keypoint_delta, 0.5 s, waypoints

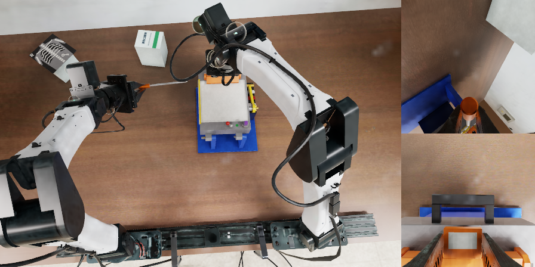R 56 643 414, -1 92 39, 100 0 2, 29. L -182 669 366, 51 63 59, -9 -65 76, 11. Camera 791, -1 95 31, 100 1 0

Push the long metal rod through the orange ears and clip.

R500500500529500501471500499 L515490518514496492510483511
